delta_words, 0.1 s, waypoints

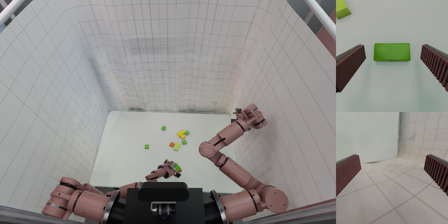R 388 1008 606, -2 83 55, 2 -55 83, 81. L 42 1306 422, 45 79 41, 67 1 -74, 75. Camera 1340, -1 83 55, 100 1 0

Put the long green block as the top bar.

R down 1 tipaway 0 L down 15 near 1 tipaway 0 open 1
